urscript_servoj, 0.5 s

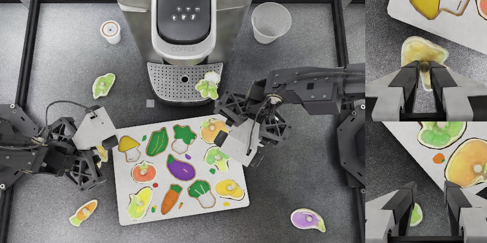R joints -10 0 34 13 50 -78, 19 -120 69, -16 13 -98, 50 87 4, 28. L joints -15 -14 53 16 44 -57, -22 204 62, 16 -20 -97, -85 -52 -3, 9. Camera -138 -1 792, 25 1 -97, 0 -100 -1
servoj([-0.1687, 0.0086, 0.5869, 0.2275, 0.8721, -1.3617]) # right
rq_move(156) # right
servoj([-0.2536, -0.2519, 0.9205, 0.2793, 0.7610, -0.9930]) # left
rq_move(222) # left

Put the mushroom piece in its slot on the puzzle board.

servoj([-0.3941, -0.0069, 0.6457, 0.2803, 1.0240, -1.9986]) # right
rq_move(153) # right
servoj([-0.1823, 0.0548, 0.6067, 0.3495, 1.0468, -1.7928]) # left
rq_move(255) # left
